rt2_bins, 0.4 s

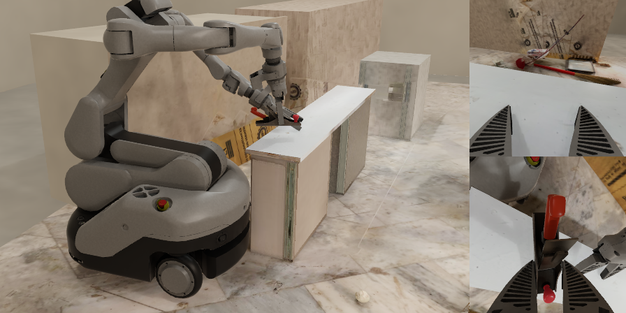R 383 331 524, 7 28 -96, -36 90 24, 51. L 424 510 453, 84 14 -52, 16 -99 0, 119. Camera 872 -1616 1090, -31 89 -34, 94 33 0

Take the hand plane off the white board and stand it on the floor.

0 130 118 128 129 128 125 237 128 128 128 128 128 128 3
